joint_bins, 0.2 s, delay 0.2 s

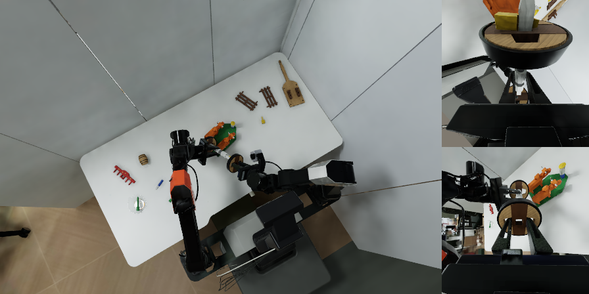R joints 65 100 -58 -4 -36 67, 273 -4 240, 76 33 -56, -9 -80 -59, 25. L joints -20 136 -116 55 -60 -60, 371 36 175, -23 -85 -47, 65 -49 58, 20. Camera 119 148 1462, 20 -10 -98, -46 -89 0

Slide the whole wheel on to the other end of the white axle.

124 129 127 126 131 125 0 128 128 128 128 128 128 0
